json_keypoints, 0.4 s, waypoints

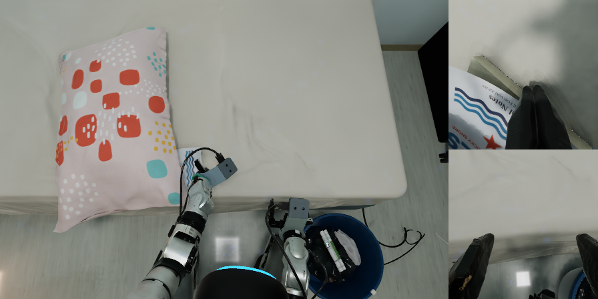R 279 -144 73, 80 7 -60, 4 -100 -5, 77. L 357 117 17, 55 6 -83, -63 -61 -47, 0. Camera 161 22 915, 29 5 -96, 14 -99 0
{"right": {"points": [183.1, -151.5, 144.7, 277.0, -95.3, 75.6, 281.1, -191.9, 70.5]}, "left": {"points": [290.3, 109.1, 116.2, 350.5, 110.5, 12.0, 363.2, 122.8, 21.4]}}

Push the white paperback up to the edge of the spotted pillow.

{"right": {"points": [182.9, -151.5, 144.6, 276.9, -94.9, 75.7, 281.1, -192.3, 70.6]}, "left": {"points": [280.2, 79.5, 111.9, 341.4, 98.8, 10.0, 352.7, 111.1, 21.1]}}
